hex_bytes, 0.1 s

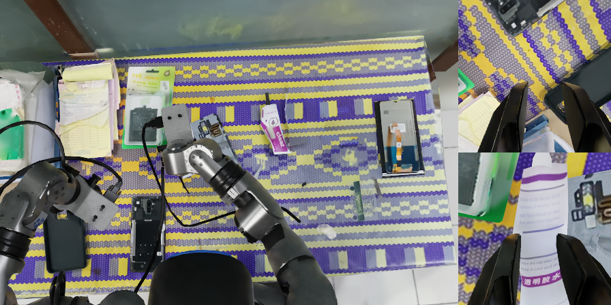R -97 900 211, -8 92 38, 98 0 21, 27. L -259 818 83, 11 99 -8, -55 0 -83, 28. Camera 937, 0 98 21, 100 0 0

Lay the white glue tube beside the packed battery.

7F9806814800800800BC9800800800800800800A38
